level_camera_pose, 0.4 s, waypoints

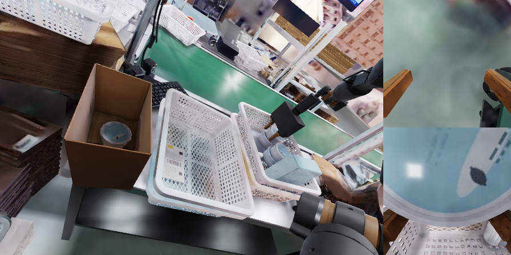R 625 363 620, 1 100 6, 8 6 -99, 60. L -292 910 -335, -13 98 16, 75 -1 66, 72. Base. Head -49 54. Camera 509, 33 60 73, 88 -48 0
R656591405501600506508506401060 L427727166487598516575499566072 B500500500 E500500

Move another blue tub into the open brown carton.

R659591405501600506511506401072 E501500
